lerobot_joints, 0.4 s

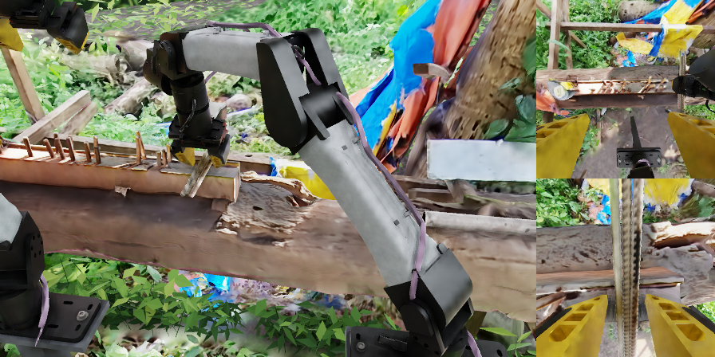R joints 52 142 134 -75 10 54, 337 100 75, 21 -2 -98, -5 -100 0, 45. L joints 12 78 98 -83 6 11, 279 322 310, 47 0 -89, -1 -100 -1, 94. Camera -340 -114 516, 82 11 -57, 13 -99 0
{"right_j1.pos": 51.8, "right_j2.pos": 142.1, "right_j3.pos": 133.8, "right_j4.pos": -74.8, "right_j5.pos": 10.2, "right_j6.pos": 54.1, "right_grip.pos": 48, "left_j1.pos": 12.0, "left_j2.pos": 77.7, "left_j3.pos": 98.1, "left_j4.pos": -83.1, "left_j5.pos": 5.6, "left_j6.pos": 11.2, "left_grip.pos": 100}

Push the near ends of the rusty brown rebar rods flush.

{"right_j1.pos": 51.6, "right_j2.pos": 140.6, "right_j3.pos": 131.2, "right_j4.pos": -72.7, "right_j5.pos": 9.9, "right_j6.pos": 51.7, "right_grip.pos": 22, "left_j1.pos": 12.0, "left_j2.pos": 77.7, "left_j3.pos": 98.1, "left_j4.pos": -83.1, "left_j5.pos": 5.6, "left_j6.pos": 11.2, "left_grip.pos": 100}
